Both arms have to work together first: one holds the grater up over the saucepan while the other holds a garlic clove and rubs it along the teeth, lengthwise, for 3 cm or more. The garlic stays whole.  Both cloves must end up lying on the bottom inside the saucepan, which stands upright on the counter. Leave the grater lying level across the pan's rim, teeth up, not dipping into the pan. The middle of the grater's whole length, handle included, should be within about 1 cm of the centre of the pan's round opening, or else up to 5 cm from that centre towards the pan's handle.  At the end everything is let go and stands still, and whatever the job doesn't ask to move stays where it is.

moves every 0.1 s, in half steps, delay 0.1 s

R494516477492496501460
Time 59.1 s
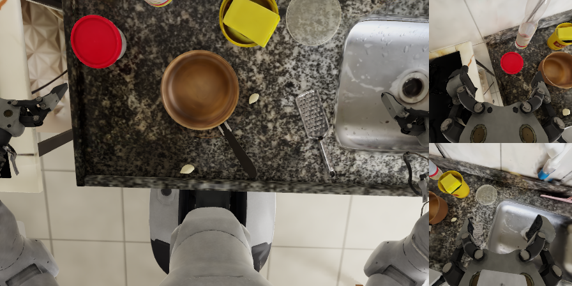C604 R590635244477557579597505525121e607650136 L422632252523555581596502472121e396642141

R489532453482494501460
R483554428476490500460e531474442
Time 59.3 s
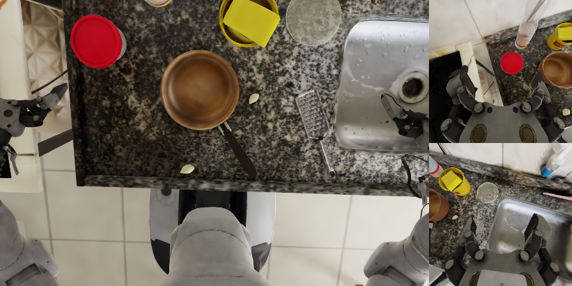C604 R589637241475560576596507526100e608649134 L422632252523555581596502472121e396642141

R478568412472488500460e537468423
R483582402467488497460
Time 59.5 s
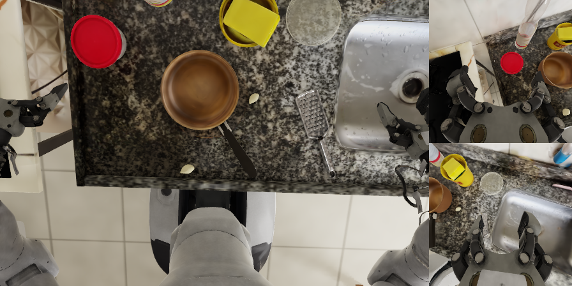C604 R587642233472566569595510529072e610647129 L422632252523555581596502472121e396642141

R479582402467486499472
R475578403467484499487e520466434
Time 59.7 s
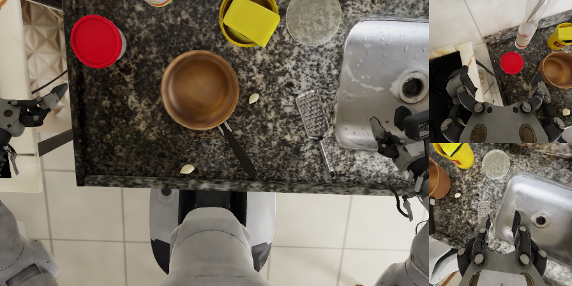C604 R585650224469574560594513532044e612645121 L422632252523555581596502472121e396642141

R474576401467486497500e529452437
R476572397464486491500
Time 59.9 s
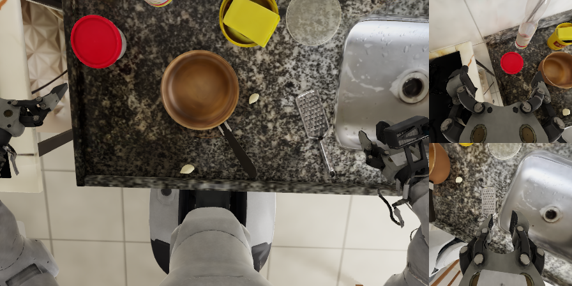C604 R582658215466580550592517536037e613642115 L422632252523555581596502472121e396642141

R471566393464486491500
R471554405470488491500e524452462
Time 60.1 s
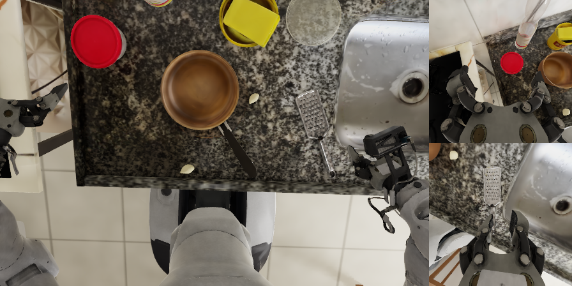C604 R580664205467586538591518538036e615638111 L422632252523555581596502472121e396642141

R472548413474490490500e529444467
R482542434483492493500
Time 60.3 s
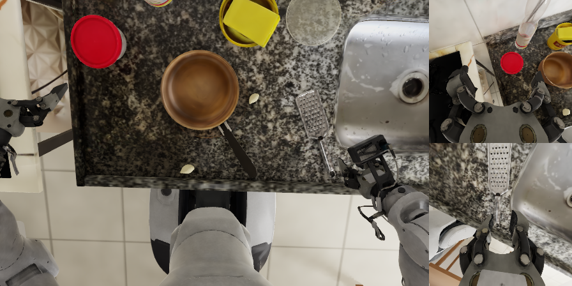C604 R577669196468591528590519539036e617635107 L422632252523555581596502472121e396642141

R487538455489494496500
R492522477494498499500e515472494
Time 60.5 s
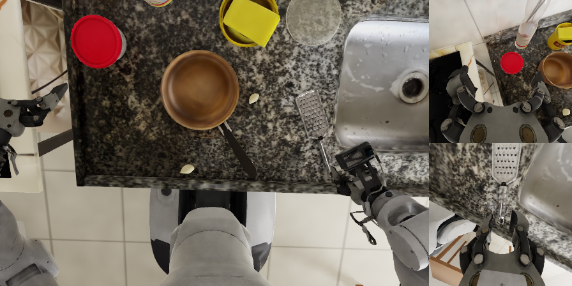C604 R576673191470593523590519540036e618631105 L422632252523555581596502472121e396642141

R494508491e518474501
hold
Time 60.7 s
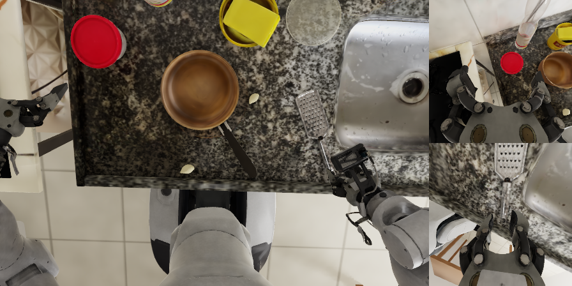C604 R575675189470593521589520540036e619629104 L422632252523555581596502472121e396642141

hold
hold
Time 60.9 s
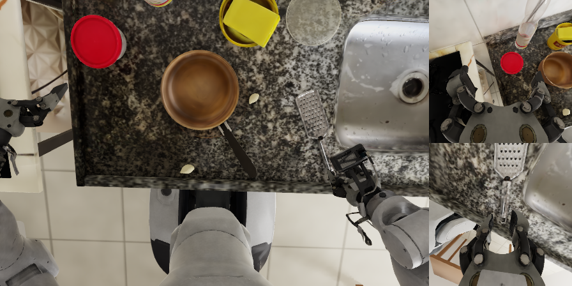C604 R575675189470593520589520540036e620628104 L422632252523555581596502472121e396642141

hold
R500514502511508494500
R500532502523516490500
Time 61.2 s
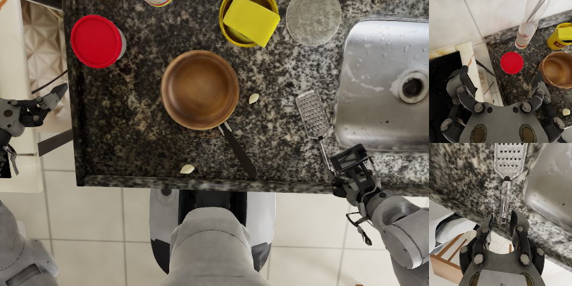C604 R575676189472593523590518540036e619628103 L422632252523555581596502472121e396642141

R492544489515512496500e484480452 Le472476488
R490546485504506499500e503474477 Le465470485
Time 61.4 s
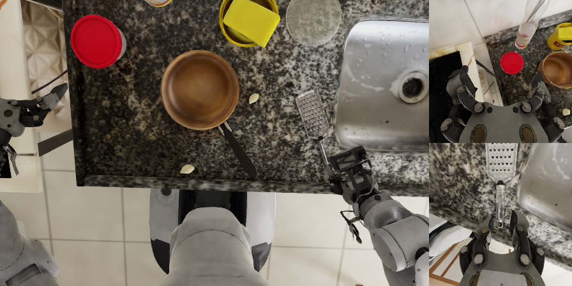C604 R575679190476592532593511536036e617628098 L422632252523554581596501472121e395642141

R498538488 L498506498
R499528494
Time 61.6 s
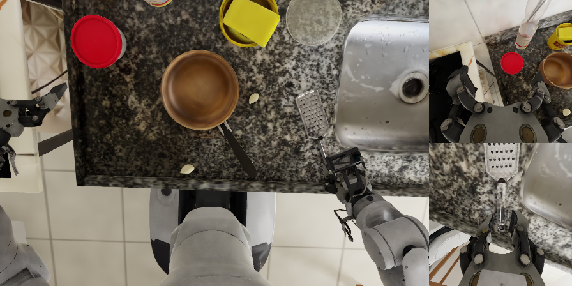C604 R575683189477591534593511535036e617626096 L422632252523555581596502472121e392640140

R500514498500500500464 L521514480492504501460e472470486
R500506498500500500464 L540526461482510503460e459458482
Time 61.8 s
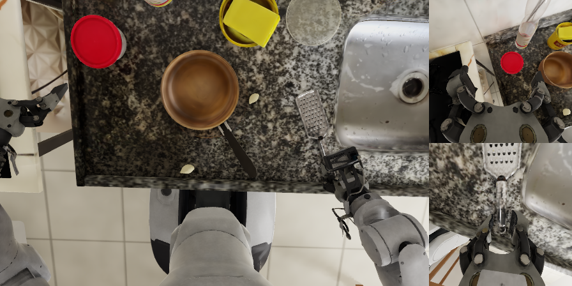C604 R575685189477591534593511535030e617625096 L423633252523555580596501471115e392639139

R500502498500500500477 L563548437472516504460
R500502498500500500481e509490503 L576560427466518505460
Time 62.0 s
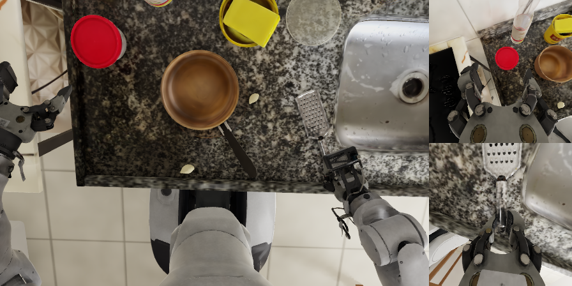C604 R575686189477591534593511534021e617625096 L428636247526562575595500467083e388636138

R500502498500500500481e509488505 L583566422462522506460e457442509
R500500498500500500481 L583564424465522508474e450430520
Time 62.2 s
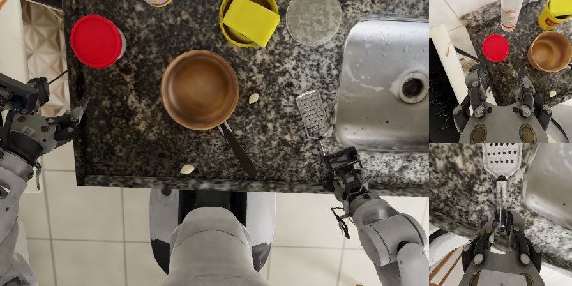C604 R575686189477591534593511534020e618625096 L436643239530571564592496461055e386633139

R492476513497492505490 L575566423465522512490
R484454529494484511490 L578568419465524512500
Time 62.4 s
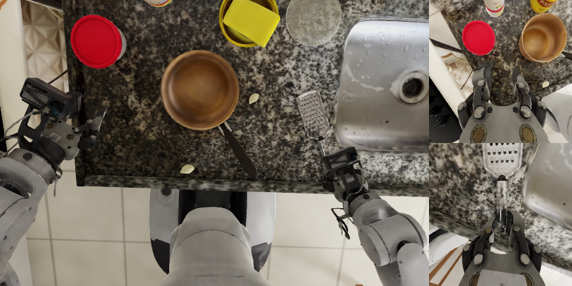C604 R574685188476591532593512535020e619624098 L444649231532579552589494455038e383627141

R468440566498470512490 L578562419467524511500e490470554
R451442585498460512490e579438658 L580560417470524513500e499478561
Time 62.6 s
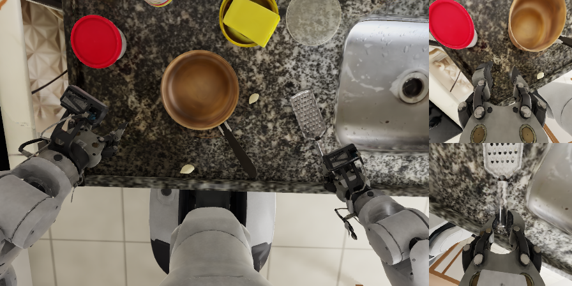C604 R571680191468591527589519542020e622624105 L452656223533586539585491448038e382626146

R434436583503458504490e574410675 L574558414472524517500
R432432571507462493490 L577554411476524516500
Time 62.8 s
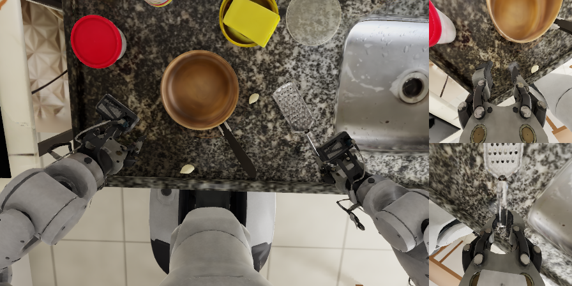C604 R564675198459589521581524553020e629620119 L460662215531591527581490442038e383624152

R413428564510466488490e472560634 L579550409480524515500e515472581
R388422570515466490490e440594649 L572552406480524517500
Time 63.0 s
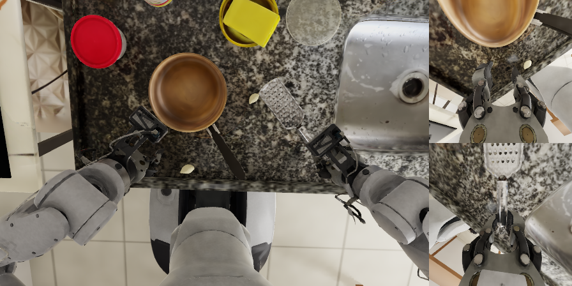C604 R560671202460590517576522561020e630618131 L469667206528594517576489436038e386625160

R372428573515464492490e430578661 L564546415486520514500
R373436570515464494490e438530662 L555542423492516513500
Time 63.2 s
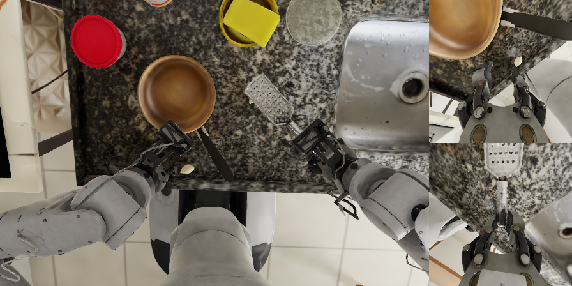C604 R552666207462591516571517569020e626625142 L476672197524597510571489431038e389622168

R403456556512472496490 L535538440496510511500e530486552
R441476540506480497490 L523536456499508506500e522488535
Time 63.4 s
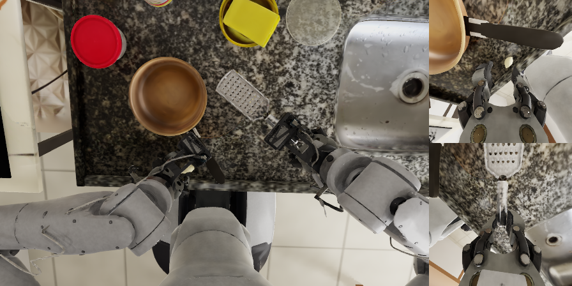C604 R540661213462591515562513577020e620628156 L482675190520598507568491427038e393622175

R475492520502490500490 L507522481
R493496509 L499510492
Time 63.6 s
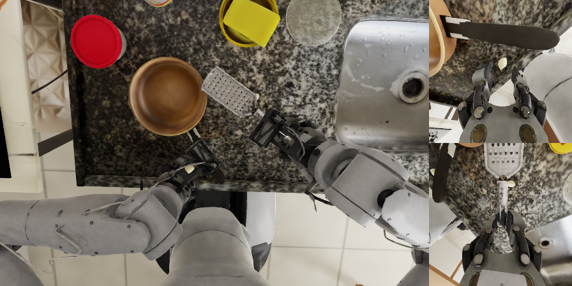C604 R535659216462592514557511581020e618627163 L484678187519598506565492425038e395621178

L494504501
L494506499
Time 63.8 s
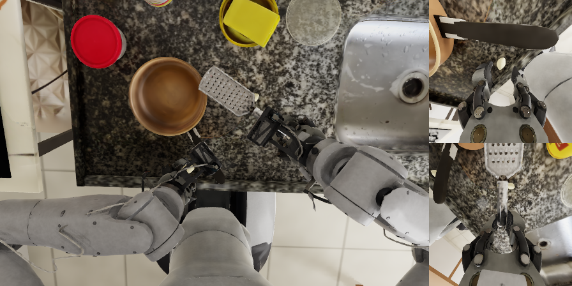C604 R535659216462592514556511582020e617627164 L485678186519598506565493424038e396621179

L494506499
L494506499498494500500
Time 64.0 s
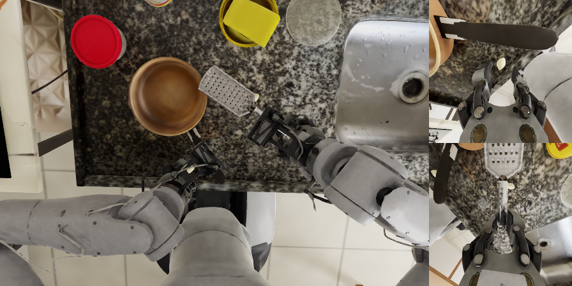C604 R535659217462591514556511582020e617627164 L485678186519598507565493424038e396621179

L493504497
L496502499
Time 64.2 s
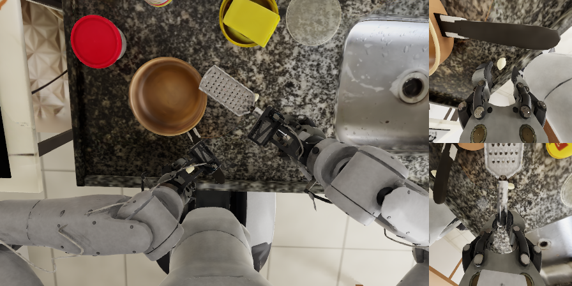C604 R535659217462591514557511582020e617627164 L484679186519598506566492425038e395621178

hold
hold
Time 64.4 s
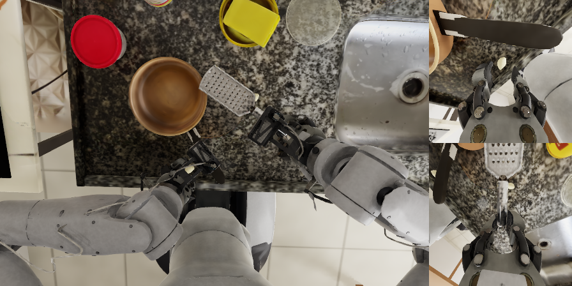C604 R535659217462591514557511582020e617627164 L484679186518598506566492426038e395621178

hold
R473500508500492500490 L500520500505498495500
R446498515500482500490 L500540500511496490500
R409492524502468500490e446486579 L497548492507498495500
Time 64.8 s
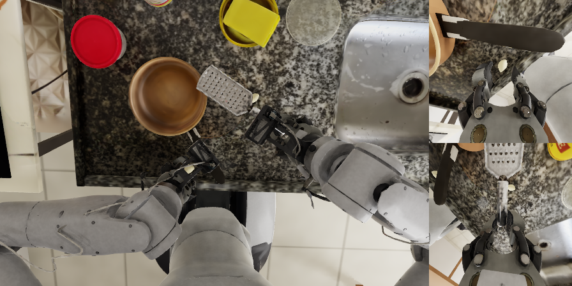C604 R532659217462592512554511583020e615627167 L484681187521597510567493426038e394621176

R389490530502460502490 L497542492e493496495
R391488529502462502490 L497532496e497490507
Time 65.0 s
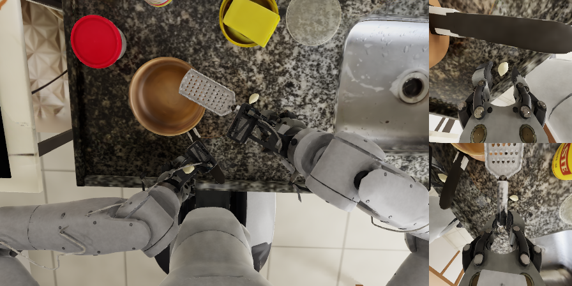C604 R523659220460591508544511589020e610626174 L484686186523597512568493427038e392622174

R401490526500468502490 L496522503
R422492520500474500490e446468557 L498510502500500500470
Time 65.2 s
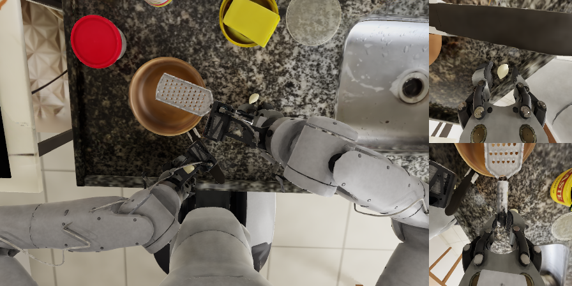C604 R514659222459591503532511594020e602625182 L484689186523597512567493427038e392621174

R439494514502480500490e462460544 L500502502500500500470
R471496511504490499490 L500500500500500500482
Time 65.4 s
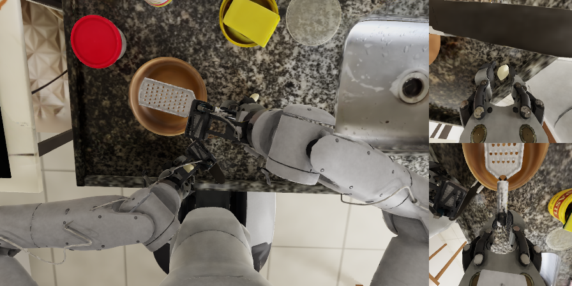C604 R506658224458591499524512596020e597623187 L484689186523597512568493427022e392621174

R490496504 L500500502500500500492
Re509468509 L500500502500500500492e500486510
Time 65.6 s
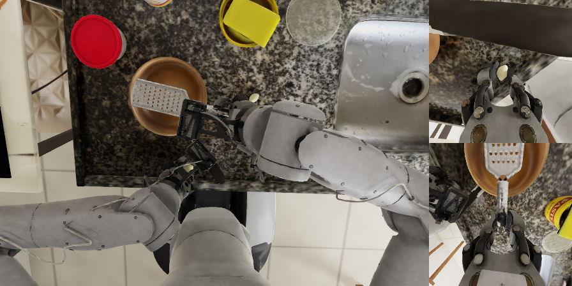C604 R504658225459591499522511597020e596620189 L484689186523597512568493427017e392621175

Re512458510 L500500502500500500492e500484512
R507498505 L486474514498496500490
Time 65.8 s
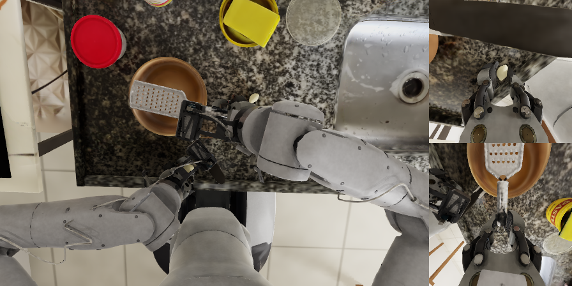C604 R503658224458591498521512597020e596618190 L484689186523597511567493427017e392620175

R505498503 L475450524492492501490
Re507464509 L454430554492486499490
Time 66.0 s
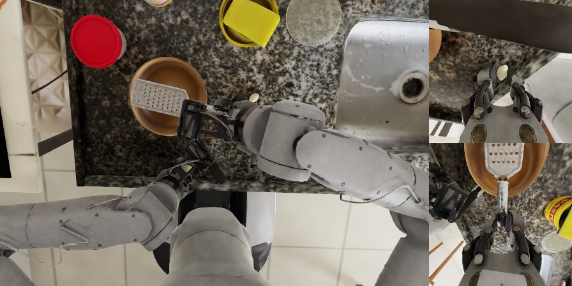C604 R504658225459591499522511597020e597616190 L482687186522597509569491428017e391618175

Re510452511 L436424573491480497490
R505500505 L424422585497478496490
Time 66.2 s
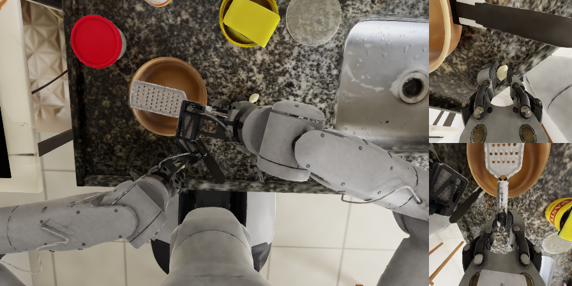C604 R504658224458591499521511597020e598614191 L477680191522597506572488432017e387613173

L426422586499482496490e457428468
L435420589504486497490e471434480
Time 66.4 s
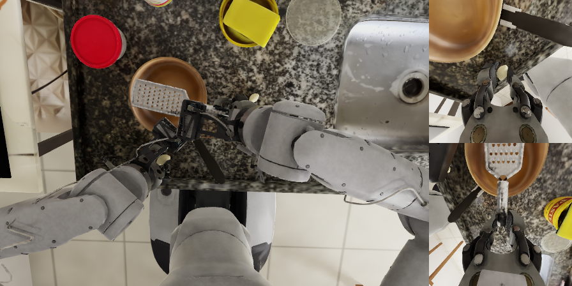C604 R504657225459591499521510597020e598612191 L469672199523597505576486437017e383607170

Re507458507 L440416596508488497490
Re507454509 L462424603510496496490
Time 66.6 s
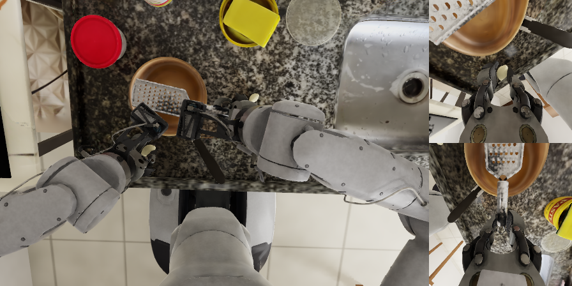C604 R504658224458591499521511597020e598610191 L463665207523597507578486439017e380601168

R507500505 L476432615510500500490
L501456609510504500490
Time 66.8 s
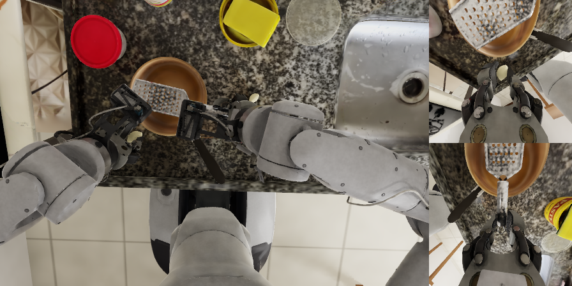C604 R504658225459591499521511597020e599607192 L458658218523597510579488439017e380599169

L516476605510506500490
Re503470506 L522500574506506501490e534482551
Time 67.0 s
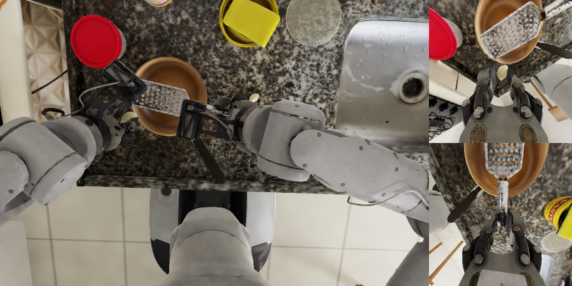C604 R504658225459591499521511597020e599606192 L458655229522597513578491438017e383599174

Re503466506 L520514551504504501490e527476540
R504500501 L510510525
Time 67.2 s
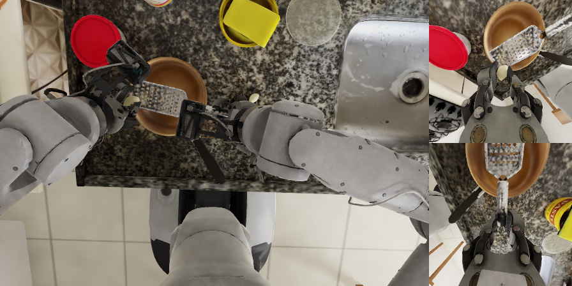C604 R504658225458591499521511597020e599605192 L460655235522597514576492436017e386598179

L507502509
L507496503
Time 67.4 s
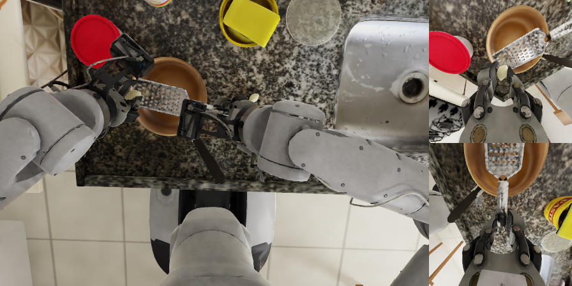C604 R504658225459591499521511597020e599603192 L460656237521597514576493436017e387597180

L507496503
L506496501
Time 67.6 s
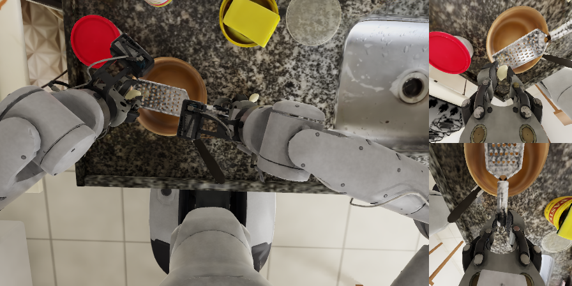C604 R504658225459591499521511597020e599603192 L460656237521597515576493436017e387597180

L506498501
L504498499
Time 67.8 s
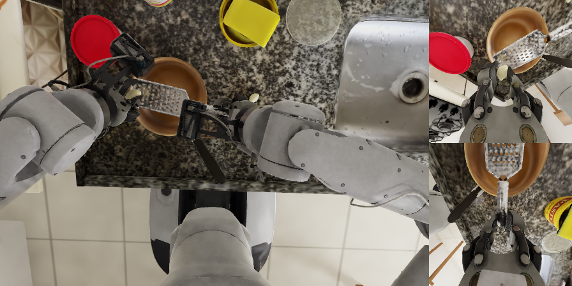C604 R504658225459591499521511597020e600603192 L460656238521597515576493435017e387597181

hold
hold
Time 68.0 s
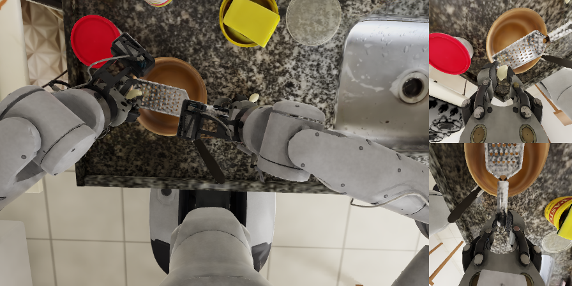C604 R504658225459591499521511597020e600602192 L461656238521597515576493435017e388597181

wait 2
L503516504
L505532505
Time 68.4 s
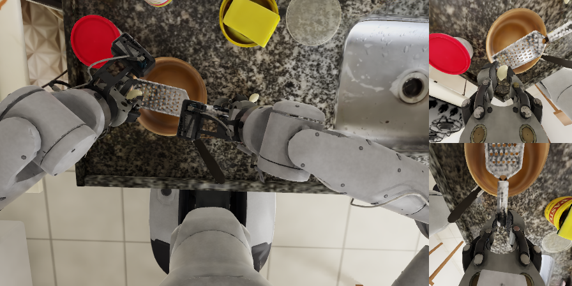C604 R504658225459591499521511597020e600602192 L461656238522596515576493435017e388597181

L502534502
L500524498e503490504
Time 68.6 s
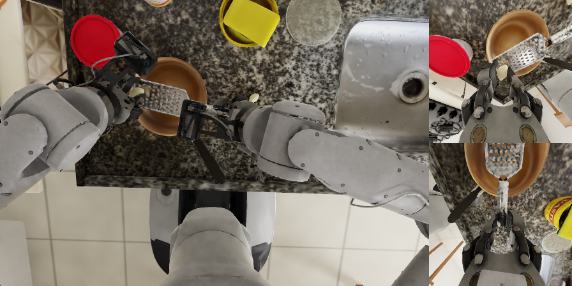C604 R504658225459591499521511597020e600602192 L461659238522596515576493436017e388597181

Re500484502 L508512499e503482508
Re500480502 L512504498
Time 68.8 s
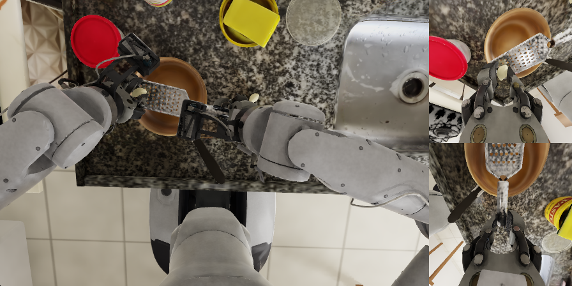C604 R504658225458591499521511597020e600602192 L462661238522596515576493435017e388597182

R503498504 L528502496
L537504490
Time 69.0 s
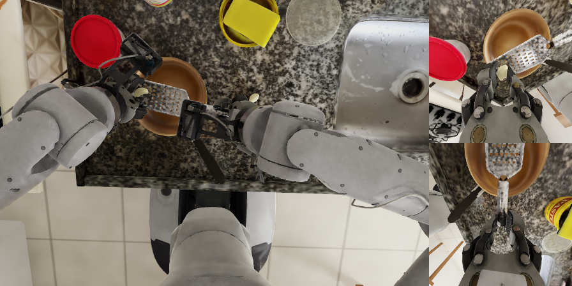C604 R504658225459591499521511597020e600600193 L463662238521597515576493436017e389596183

L543504489
L543504489e522488525
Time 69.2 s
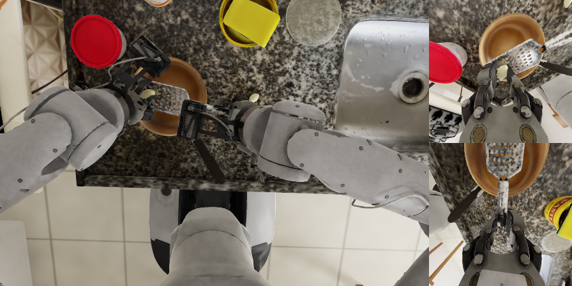C604 R504658225459591499521511597020e600600193 L467662237521597515576493436017e391596184

L535502492e520484521
L523500494
